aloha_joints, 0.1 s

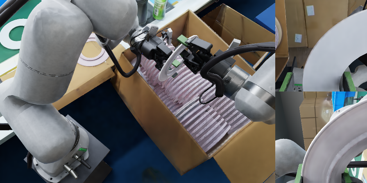R joints 3 8 25 -135 115 111 -56, 447 148 315, 9 100 1, 0 1 -100, 49. L joints -8 36 21 -123 -79 69 73, 451 135 164, -14 -99 5, 1 5 100, 69. Camera 35 -7 863, 33 26 -91, 62 -78 0
[-0.138, 0.637, 0.373, -2.140, -1.373, 1.213, 1.270, 0.76, 0.048, 0.143, 0.430, -2.353, 2.010, 1.941, -0.981, 0.54]

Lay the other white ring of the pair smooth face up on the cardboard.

[-0.149, 0.611, 0.377, -2.168, -1.375, 1.229, 1.268, 0.72, 0.048, 0.143, 0.430, -2.353, 2.010, 1.941, -0.981, 0.11]
